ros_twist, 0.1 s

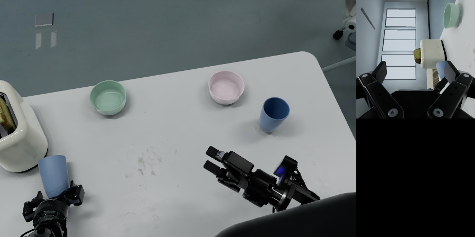R 349 -64 199, 71 71 0, 0 0 -100, 87. L 410 335 24, 74 8 -67, -11 99 0, 87. Camera 87 60 914, 46 -10 -88, -21 -98 0

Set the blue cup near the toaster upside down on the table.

right_twist: {linear: {x: 0.001, y: -0.008, z: 0.018}, angular: {x: 0.24, y: 0.25, z: 0.07}}
right_gripper: {position: 0.087}
left_twist: {linear: {x: 0.009, y: 0.005, z: 0.010}, angular: {x: 0.02, y: -0.01, z: 0.07}}
left_gripper: {position: 0.047}
